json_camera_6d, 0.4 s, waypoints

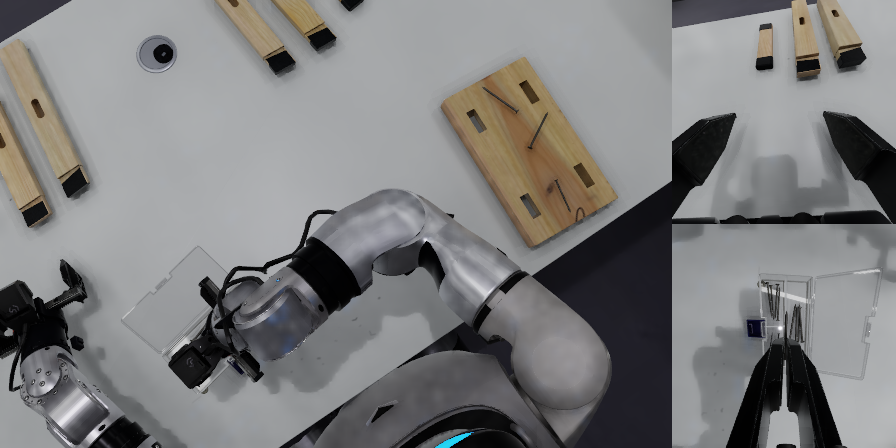R -139 137 690, -34 31 89, -68 -74 0, 1. L -393 76 739, -48 -59 65, 85 -48 19, 85. Camera 773, 0 -18 -98
{"right": {"position": [-0.139, 0.137, 0.690], "rotation": [-0.654, 0.602, -0.458, -0.677, -0.736, -0.003], "gripper": 0.001}, "left": {"position": [-0.393, 0.076, 0.739], "rotation": [-0.201, -0.646, -0.737, 0.854, -0.484, 0.192], "gripper": 0.085}}

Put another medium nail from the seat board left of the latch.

{"right": {"position": [-0.154, 0.158, 0.691], "rotation": [-0.624, 0.624, -0.470, -0.692, -0.721, -0.038], "gripper": 0.000}, "left": {"position": [-0.393, 0.076, 0.738], "rotation": [-0.201, -0.645, -0.737, 0.853, -0.485, 0.192], "gripper": 0.085}}
